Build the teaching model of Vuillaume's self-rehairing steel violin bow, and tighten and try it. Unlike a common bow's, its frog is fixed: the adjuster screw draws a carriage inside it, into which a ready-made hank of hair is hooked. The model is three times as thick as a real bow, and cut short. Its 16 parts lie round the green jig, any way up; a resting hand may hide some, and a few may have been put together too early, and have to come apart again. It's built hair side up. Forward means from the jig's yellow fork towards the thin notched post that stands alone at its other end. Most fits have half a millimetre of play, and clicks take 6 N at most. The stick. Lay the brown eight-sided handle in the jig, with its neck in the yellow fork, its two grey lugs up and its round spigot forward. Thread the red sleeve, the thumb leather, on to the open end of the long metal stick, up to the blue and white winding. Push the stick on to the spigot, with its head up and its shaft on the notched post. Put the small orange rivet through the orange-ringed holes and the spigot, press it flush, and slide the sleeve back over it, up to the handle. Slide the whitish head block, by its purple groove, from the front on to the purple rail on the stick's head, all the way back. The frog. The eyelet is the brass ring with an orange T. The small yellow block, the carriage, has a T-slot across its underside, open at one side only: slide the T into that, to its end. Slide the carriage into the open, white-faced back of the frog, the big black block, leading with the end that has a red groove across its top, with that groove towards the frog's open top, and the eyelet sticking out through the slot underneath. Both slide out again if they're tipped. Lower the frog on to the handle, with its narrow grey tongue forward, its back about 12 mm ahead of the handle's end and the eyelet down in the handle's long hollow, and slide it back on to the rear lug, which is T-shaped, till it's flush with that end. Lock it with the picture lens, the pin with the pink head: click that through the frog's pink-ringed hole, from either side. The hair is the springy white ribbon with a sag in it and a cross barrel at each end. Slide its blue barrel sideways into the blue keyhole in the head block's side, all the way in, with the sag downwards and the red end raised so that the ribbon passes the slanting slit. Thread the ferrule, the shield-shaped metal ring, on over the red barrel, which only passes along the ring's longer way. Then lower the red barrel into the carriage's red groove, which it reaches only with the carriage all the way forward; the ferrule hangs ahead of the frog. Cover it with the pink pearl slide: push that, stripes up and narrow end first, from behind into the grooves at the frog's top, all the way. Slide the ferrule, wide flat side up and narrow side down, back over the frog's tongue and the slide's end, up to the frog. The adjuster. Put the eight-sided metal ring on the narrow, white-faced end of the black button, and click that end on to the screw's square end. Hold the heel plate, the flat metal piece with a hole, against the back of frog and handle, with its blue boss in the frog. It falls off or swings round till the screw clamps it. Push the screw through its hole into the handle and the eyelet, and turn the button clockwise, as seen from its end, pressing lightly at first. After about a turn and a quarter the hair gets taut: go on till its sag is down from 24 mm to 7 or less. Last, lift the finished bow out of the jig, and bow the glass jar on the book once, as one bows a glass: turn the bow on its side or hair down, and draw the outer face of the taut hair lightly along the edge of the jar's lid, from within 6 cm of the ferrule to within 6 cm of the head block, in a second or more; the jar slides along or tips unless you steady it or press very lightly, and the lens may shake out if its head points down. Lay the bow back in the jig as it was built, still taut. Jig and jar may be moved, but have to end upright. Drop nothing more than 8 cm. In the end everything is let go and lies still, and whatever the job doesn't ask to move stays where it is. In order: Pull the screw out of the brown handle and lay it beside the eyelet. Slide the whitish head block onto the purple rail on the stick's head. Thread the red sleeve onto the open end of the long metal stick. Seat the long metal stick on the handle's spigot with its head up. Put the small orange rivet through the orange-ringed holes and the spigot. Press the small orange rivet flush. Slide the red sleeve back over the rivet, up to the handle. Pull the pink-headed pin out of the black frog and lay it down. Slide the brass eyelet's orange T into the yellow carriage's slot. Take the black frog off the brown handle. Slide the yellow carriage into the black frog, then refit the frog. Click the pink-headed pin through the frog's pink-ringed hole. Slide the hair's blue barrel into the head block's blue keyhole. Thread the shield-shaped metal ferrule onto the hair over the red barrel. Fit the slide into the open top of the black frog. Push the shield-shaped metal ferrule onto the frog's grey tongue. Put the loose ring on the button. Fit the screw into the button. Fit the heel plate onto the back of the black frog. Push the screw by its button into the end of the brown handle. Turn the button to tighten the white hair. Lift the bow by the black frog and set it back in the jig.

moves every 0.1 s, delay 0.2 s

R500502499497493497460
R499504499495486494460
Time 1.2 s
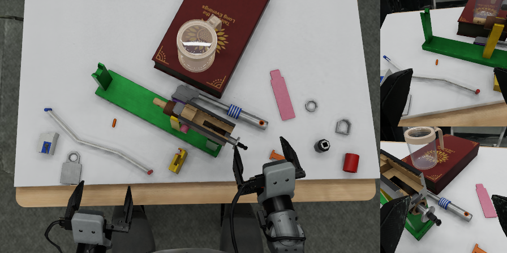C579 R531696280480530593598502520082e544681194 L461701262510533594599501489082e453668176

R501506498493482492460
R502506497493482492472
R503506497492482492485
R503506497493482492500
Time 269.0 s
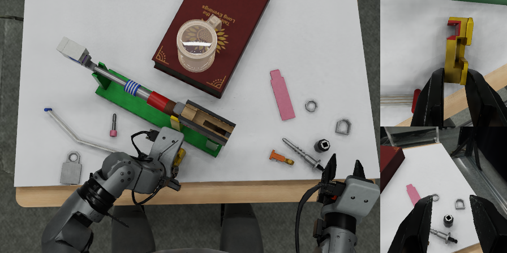C579 R567688272524535591597499475033e571654192 L490736272525595517589484458019e447685239

R499511501496487497500 L476474493506498499490
R499511501496487496500 L477475494507499498490
R500512501495486496500 L474476494508499498490
R500511501496487496500 L473478495508498499490
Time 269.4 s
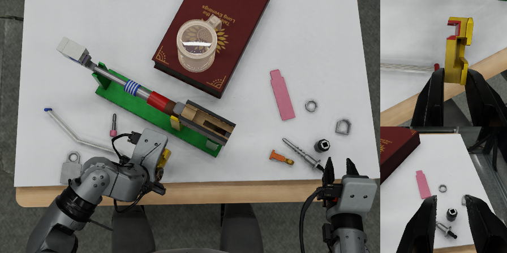C579 R565693272505541591600494497028e573651194 L480726270524594523591486460019e439683234

R500512501496487497500 L473479495507498498490e471480481
R500512501496487497500 L471481496507498499490e471476478
R500513501495487497500 L471483497507498499490
R499514500495487497500 L472484498508498498490
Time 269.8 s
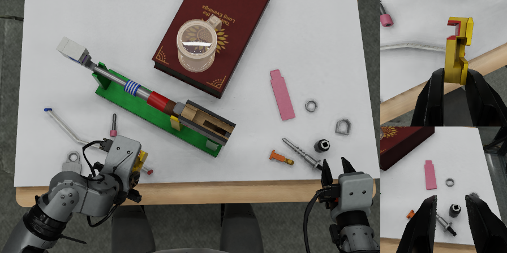C579 R565697273493545589599491512028e574650196 L469721268522593531592490462019e431679227

R499515500495486497500 L466484499509497500490
R499514500495487497500 L465485501510497501490
R500515500495487497500 L465484502511497501490
R499516499495486497500 L462484503511496501490
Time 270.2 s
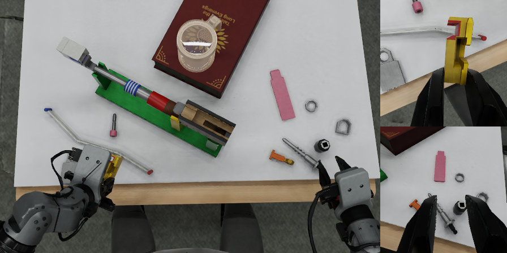C579 R564702273478552583594489532028e576650200 L456716265522590538594492466019e423670216

R500516499495487496500 L462484504510497502490
R500516499495487496500 L462483506511497502490e498474474
R499517499494487496500 L460483504512496502490
R500516499494487497500 L459484504511496503490
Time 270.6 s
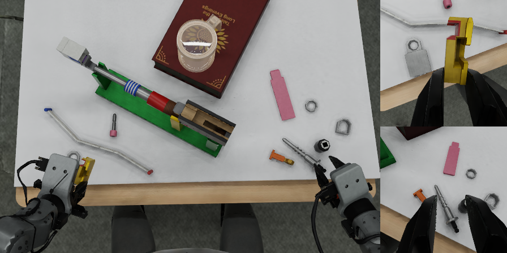C579 R562707273466557575587488548028e577652204 L444713264520586546595494469019e421662205

R499517499494487497500 L458482505512496503490
R499518499494487496500 L457483503512495503490
R499518500495487496500 L458484500511495503490
R498521499493485496500 L472489501507497503490
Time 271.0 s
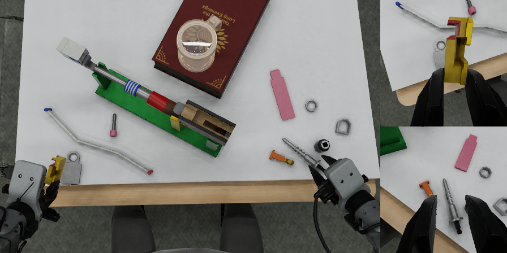C579 R561712274456562565577489563028e578655209 L431708264516580558597499474019e423656197

R497524500492482496500 L485494501504498502490
R497526499492482495500 L494498499
R498525498493484495500 L495500498
R499521497493487496500 L495500498
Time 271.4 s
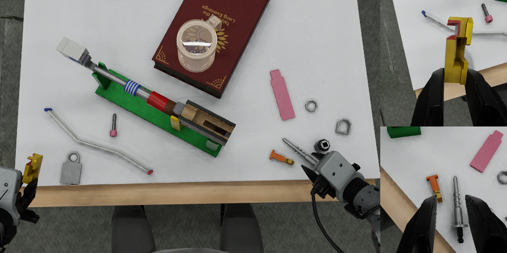C579 R558720275446568550561491578028e578660215 L425705264514576563597502476019e424656194

R499516499495490497500 L496500498
R500512500496492497500 L496501497
R500509501497494497500 L496501497
R500508502498494498500 L496500497
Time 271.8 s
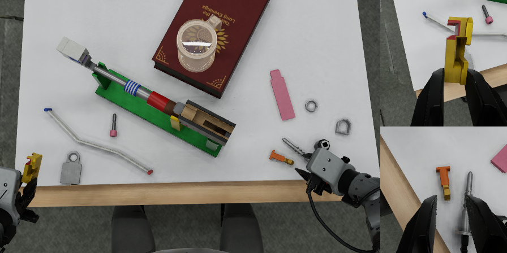C579 R556726274442573537549495587028e576665221 L425705265514576564597502476019e424656193

R500507502498495498500 L496500498
R500507503498495498500 L496500498
R501505503498496498500 L496501497
R501503503 L496501497
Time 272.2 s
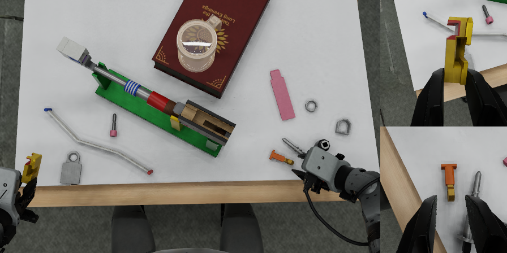C579 R555729274441575530542496591028e575667224 L425705265514576564597502476019e424656193

R502500502 L496501498
R502498503 L496501498
R502498504 L496501497
R502498504 L496501497
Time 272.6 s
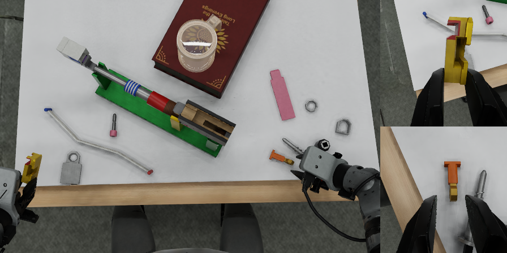C579 R555730274441576527540498592028e574668225 L425705265514576564597502476019e424656193

R502498504 L496501497
R502498504 L496501497
R501498504 L496501497
R501498504 L496501497
R501498503 L496501497
R501498502 L497500498
R501499502 L497500499
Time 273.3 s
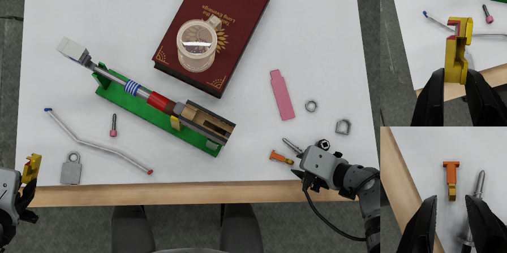C579 R555730274441576528540497592028e574668225 L424705264514576563597502476019e424656193

R501499502 L497500499
R501499502 L497501498
R501499502 L497501498
R501499502 L497501498
R501499502 L498500498
R501499502 L498501498
R500499501 L498500499
L498500498
R500498501 L498501498
L498500499
L498500499
L498501498
L498501498
L498501498
L498501498
